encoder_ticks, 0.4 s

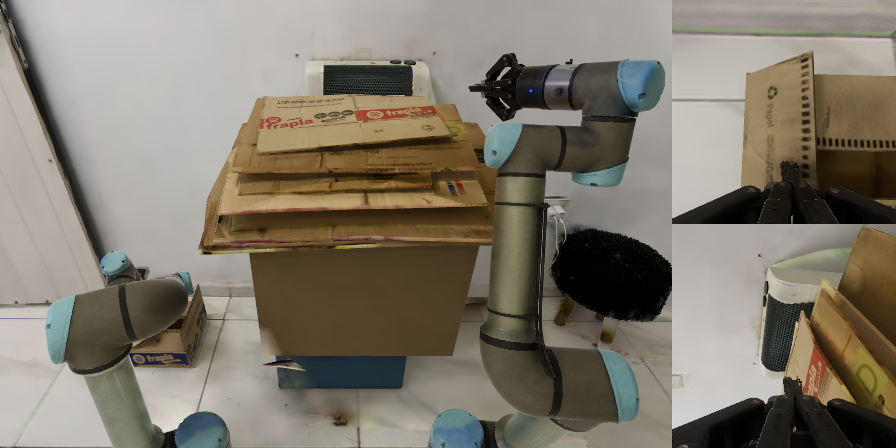R joints -96 -75 -47 -77 128 -101, 328 -307 947, 80 54 -26, -21 -14 -97, 1. L joints 112 -81 116 -142 -97 -157, 473 609 140, 30 0 -95, -2 -100 0, 0. Camera -564 1 1213, 83 -1 -56, -1 -100 1
960,1195,1511,1175,3504,900,1,3324,1126,3373,433,950,258,0

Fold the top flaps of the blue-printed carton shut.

960,1195,1511,1175,3504,900,0,3292,1139,3426,362,959,226,0
